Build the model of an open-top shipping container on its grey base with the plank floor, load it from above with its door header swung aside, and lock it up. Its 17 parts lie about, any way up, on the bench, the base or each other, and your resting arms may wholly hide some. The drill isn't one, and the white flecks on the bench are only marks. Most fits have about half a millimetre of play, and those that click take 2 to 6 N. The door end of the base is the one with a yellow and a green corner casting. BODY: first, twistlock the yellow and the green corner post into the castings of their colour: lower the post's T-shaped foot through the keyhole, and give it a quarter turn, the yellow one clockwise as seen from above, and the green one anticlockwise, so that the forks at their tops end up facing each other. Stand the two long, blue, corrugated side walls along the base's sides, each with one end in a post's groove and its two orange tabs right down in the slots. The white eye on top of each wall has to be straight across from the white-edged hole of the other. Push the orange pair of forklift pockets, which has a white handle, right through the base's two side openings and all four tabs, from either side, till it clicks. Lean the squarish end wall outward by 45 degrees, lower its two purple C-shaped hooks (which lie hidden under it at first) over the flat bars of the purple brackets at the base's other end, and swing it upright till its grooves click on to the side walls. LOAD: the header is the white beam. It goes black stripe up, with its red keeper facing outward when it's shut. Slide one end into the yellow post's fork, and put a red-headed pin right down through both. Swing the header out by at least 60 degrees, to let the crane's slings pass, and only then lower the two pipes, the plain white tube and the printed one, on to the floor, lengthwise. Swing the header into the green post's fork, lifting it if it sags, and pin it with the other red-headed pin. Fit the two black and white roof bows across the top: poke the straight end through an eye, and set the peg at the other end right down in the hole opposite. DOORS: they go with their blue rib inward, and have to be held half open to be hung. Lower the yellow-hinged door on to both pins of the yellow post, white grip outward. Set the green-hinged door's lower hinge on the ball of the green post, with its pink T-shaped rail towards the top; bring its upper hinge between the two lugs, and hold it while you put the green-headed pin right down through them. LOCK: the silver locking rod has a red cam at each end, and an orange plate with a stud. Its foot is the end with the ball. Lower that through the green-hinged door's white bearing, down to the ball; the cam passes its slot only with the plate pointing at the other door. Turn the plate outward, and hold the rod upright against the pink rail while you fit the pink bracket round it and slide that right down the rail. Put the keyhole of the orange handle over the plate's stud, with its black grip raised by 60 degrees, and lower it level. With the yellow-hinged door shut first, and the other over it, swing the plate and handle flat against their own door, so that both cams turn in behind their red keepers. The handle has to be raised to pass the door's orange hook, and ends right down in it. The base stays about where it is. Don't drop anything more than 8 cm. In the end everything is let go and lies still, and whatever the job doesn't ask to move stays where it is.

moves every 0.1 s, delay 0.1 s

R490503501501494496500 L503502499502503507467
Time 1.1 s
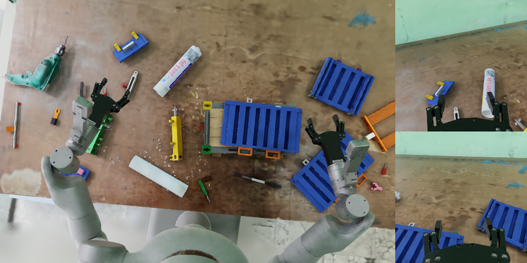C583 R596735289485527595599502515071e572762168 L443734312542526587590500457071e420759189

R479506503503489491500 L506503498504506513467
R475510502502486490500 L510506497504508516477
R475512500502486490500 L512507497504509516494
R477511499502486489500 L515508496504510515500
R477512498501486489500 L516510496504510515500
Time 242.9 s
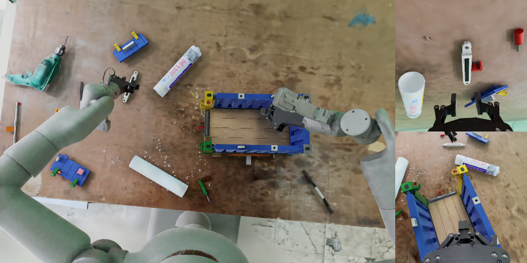C583 R547718290434570526533496594000e622673199 L443773327517587546406500535031e392682238

hold
hold
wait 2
R502501502
R504502503500501500500
R504503504
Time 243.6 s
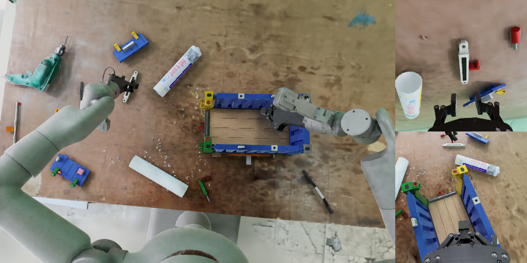C583 R547717291434570526533496594000e622674199 L443773327516587547406499534031e392682238

R503503502
R502503501
R501502501
R501502501
R501502501
R500502500
hold
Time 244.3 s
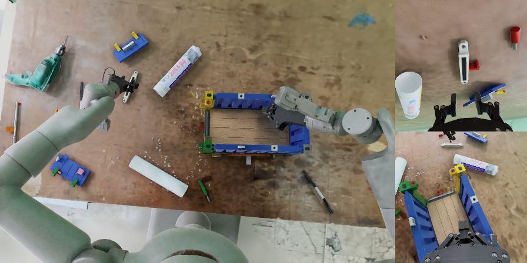C583 R548718291434570527533496594000e622674199 L443773327516587547406499534031e392682238

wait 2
L500510504
L501519508500500498500
L500517504
L500515504
L503514506
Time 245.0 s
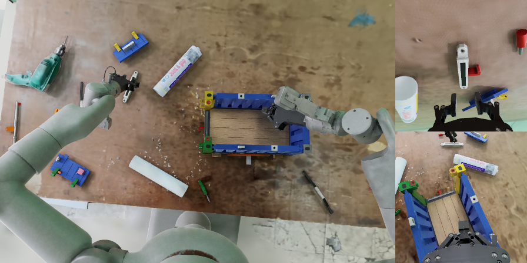C583 R548718291434570527533496594000e622674199 L443778330518586548406500534031e394684240

L503513504
L502511503
L502511503
L502510503
L502509502
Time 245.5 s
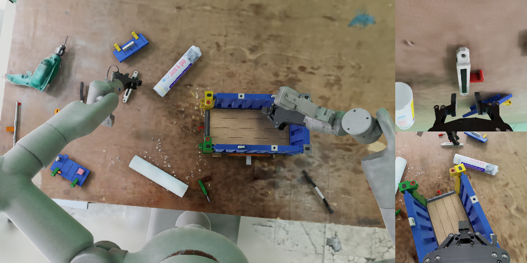C583 R548718291434570527533496594000e622674199 L444783333518586547406500534031e397686244

L501508502
L501507501
L501507501
L501506501
L501504500
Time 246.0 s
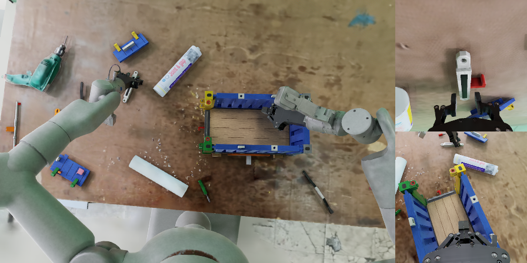C583 R548718291434570527533496594000e622674199 L444785334517586547406500534031e398687245

L501502499499500500486
L501502499500500500486
L500502499500500500490
L500502499
hold
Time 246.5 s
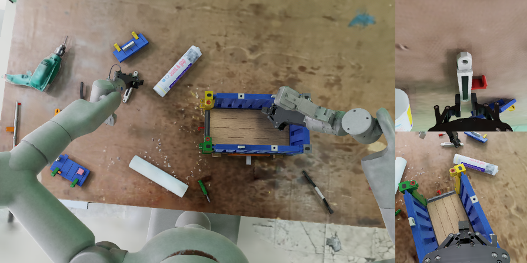C583 R548718291434570527533496594000e622674199 L445786334517586547406500535017e399687245

hold
hold
L500501500500500500482
L501502501500500500482
L501501501500500500485
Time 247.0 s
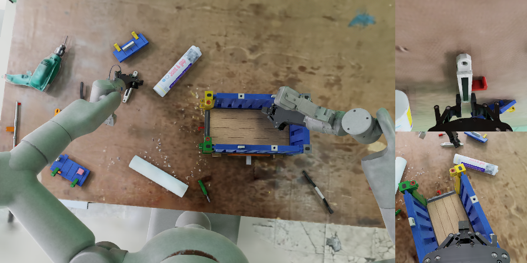C583 R548718291434570527533496594000e622674199 L444786334517586547406500534015e399687245

L500501500500500500485
L500501499500500500485
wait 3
L500497499
L500492500
L499483501
L500475504
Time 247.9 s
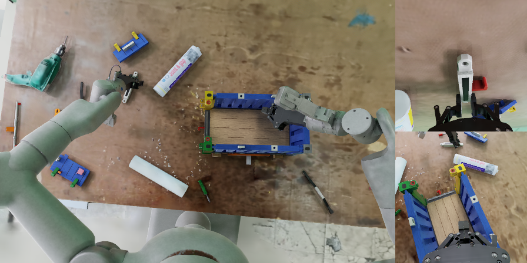C583 R548718291434570527533496594000e622674199 L444784333517587546406500535015e398686245

L501472504
L501472504
L500481504
L500490504
L500496502
